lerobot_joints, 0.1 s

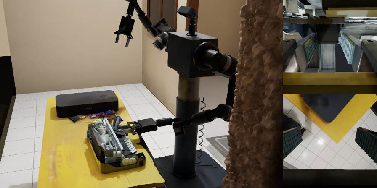R joints 52 1 -105 101 124 -19, 307 -500 436, 29 0 -96, 59 -79 18, 84. L joints 67 67 -77 70 74 56, 513 158 78, 100 -2 -3, 2 100 0, 41. Camera 950 1675 873, -32 -88 -34, -94 35 0
{"right_j1.pos": 52.2, "right_j2.pos": 1.3, "right_j3.pos": -104.8, "right_j4.pos": 101.2, "right_j5.pos": 123.5, "right_j6.pos": -18.6, "right_grip.pos": 100, "left_j1.pos": 67.0, "left_j2.pos": 66.7, "left_j3.pos": -77.2, "left_j4.pos": 70.2, "left_j5.pos": 74.5, "left_j6.pos": 56.5, "left_grip.pos": 49}

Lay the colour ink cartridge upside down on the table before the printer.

{"right_j1.pos": 52.2, "right_j2.pos": 1.3, "right_j3.pos": -104.8, "right_j4.pos": 101.2, "right_j5.pos": 123.5, "right_j6.pos": -18.6, "right_grip.pos": 100, "left_j1.pos": 67.0, "left_j2.pos": 66.7, "left_j3.pos": -77.2, "left_j4.pos": 70.2, "left_j5.pos": 74.5, "left_j6.pos": 56.5, "left_grip.pos": 37}
